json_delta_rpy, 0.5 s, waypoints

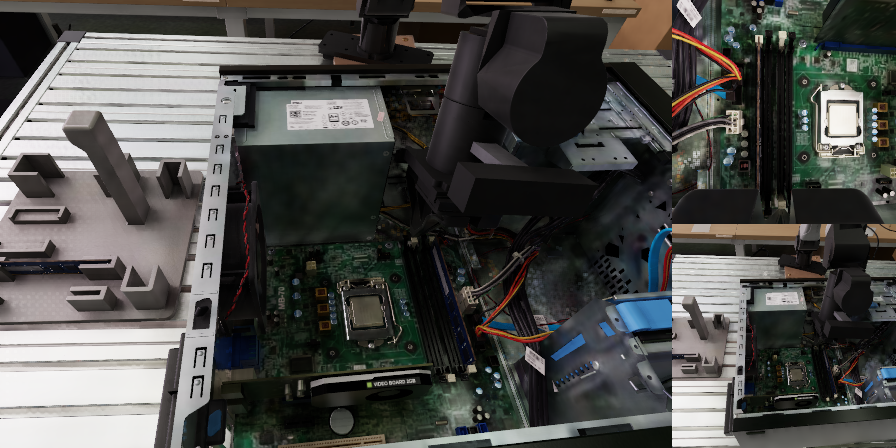R 388 140 53, 37 3 -93, 41 -90 14, 0. Camera 669 120 388, -59 -15 -79, -31 95 5

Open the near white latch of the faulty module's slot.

{"arm": {"position": {"x": 29.5, "y": 13.9, "z": 40.2}, "rotation": {"roll": 3.9, "pitch": -4.0, "yaw": 0.1}}}
